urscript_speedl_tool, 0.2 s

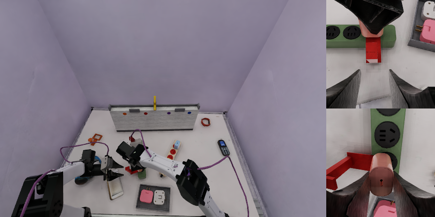R -113 809 312, -8 92 38, 97 -1 23, 29. L -209 808 287, 95 26 19, 20 -1 -98, 40. Camera 880, 2 72 69, 100 -3 0

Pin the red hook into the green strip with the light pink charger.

speedl(in_tool([0.000, 0.000, 0.000, 0.00, 0.00, 0.00]), a=5) # right
rq_move(255) # right
speedl(in_tool([0.000, 0.000, -0.002, 0.00, 0.00, 0.00]), a=5) # left
rq_move(139) # left
